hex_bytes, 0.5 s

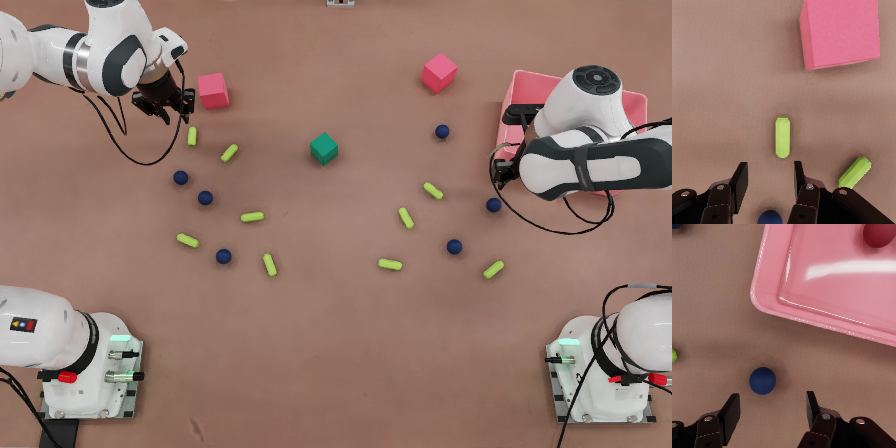R 390 927 450, 1 100 -1, 100 -1 3, 60. L -382 934 628, 1 100 -1, 100 -1 5, 42. Camera 1032, 0 93 36, 100 0 0

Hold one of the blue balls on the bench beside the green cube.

7B57AE8ED8008008005358098388F9800800800865
